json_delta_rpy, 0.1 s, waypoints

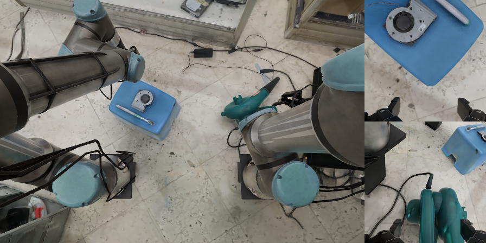R 224 -349 210, -3 57 -82, 84 46 29, 87. L 435 250 187, -6 -1 -100, -23 97 0, 87. Camera 75 2 941, 17 2 -99, 0 -100 -2

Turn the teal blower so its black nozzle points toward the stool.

{"right": {"position": {"x": 1.5, "y": 4.1, "z": -20.9}, "rotation": {"roll": -0.1, "pitch": -0.2, "yaw": 0.6}, "grip": 0.54}, "left": {"position": {"x": 0.0, "y": -0.4, "z": 0.9}, "rotation": {"roll": -0.2, "pitch": 0.0, "yaw": -0.2}}}
